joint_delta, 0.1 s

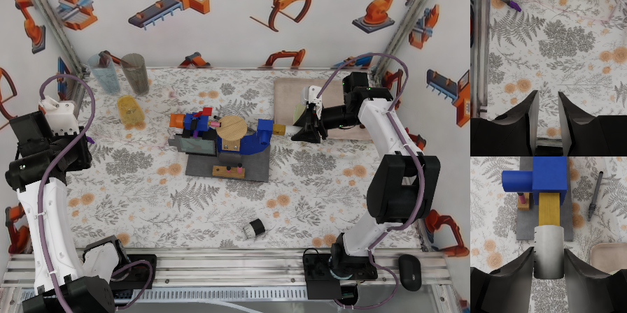R joints -2 96 80 -62 -62 -80, 335 -182 199, 12 88 -46, 99 -11 4, 32. L joints 23 54 60 -53 11 14, 236 374 232, 71 6 -71, 9 -100 0, 22. Camera -172 7 954, 49 -2 -87, -1 -100 2

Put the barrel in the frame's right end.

R499519530452491472468 L500500500500500500499
